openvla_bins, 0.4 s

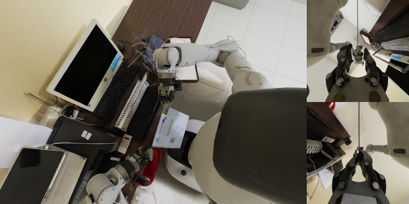R 61 31 720, 2 97 24, 73 15 -67, 2. L -21 217 677, 66 -40 63, -73 -15 67, 31. Camera 960, 0 -25 -97

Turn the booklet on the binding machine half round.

128 128 128 129 128 128 0 137 123 136 128 128 128 64
